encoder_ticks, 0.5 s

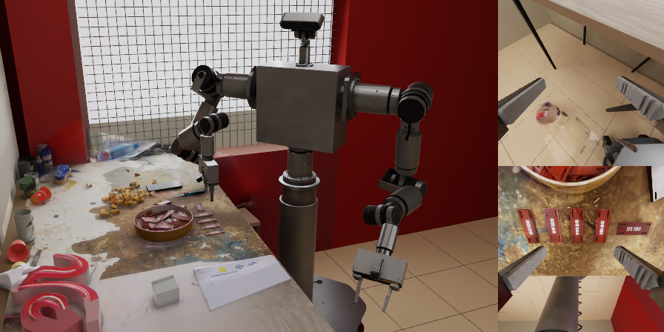R joints 119 -78 29 125 39 -123 -58, 227 -305 113, 0 0 -100, -67 -74 1, 78. L joints -79 -90 107 -99 21 42 -25, 503 427 21, 75 -1 -66, -1 -100 0, 78. Torso joints 56. Base. Camera 1694 661 874, -83 -44 -34, -47 88 0
3407,1165,2377,3468,2488,644,1387,78,1154,1023,3263,926,2293,2523,1768,78,56,0,0,2048

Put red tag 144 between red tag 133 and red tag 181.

done
